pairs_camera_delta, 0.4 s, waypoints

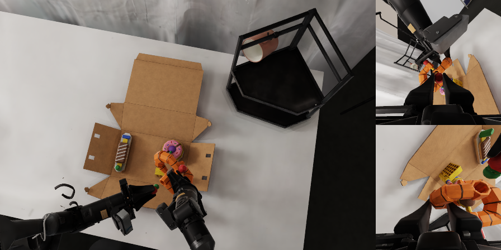R -4 187 1126, 0 -16 99, -61 -78 -13, 36. L -110 197 1081, 91 -30 28, 4 75 66, 21. Camera 1272, 0 -28 -96

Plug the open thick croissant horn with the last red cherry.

R: position x=+0 y=+0 z=+0 grip=-36 | L: position x=+6 y=-1 z=-7 rotation rx=+0.6 ry=+2.0 rz=+0.4 grip=-21
